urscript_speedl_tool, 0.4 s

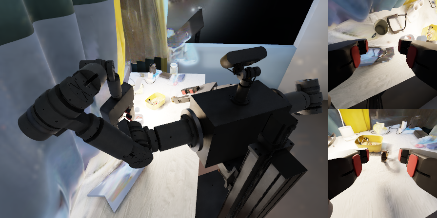R 118 893 1166, -73 51 45, 53 1 85, 106. L -224 761 721, -8 95 29, 53 -21 82, 106. Camera 981, 0 66 75, 100 0 0

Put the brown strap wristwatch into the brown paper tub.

speedl(in_tool([0.000, 0.006, 0.033, 0.00, 0.00, 0.00]), a=5) # right
rq_move(1) # right
speedl(in_tool([0.000, 0.000, 0.000, 0.00, 0.00, 0.00]), a=5) # left
rq_move(0) # left
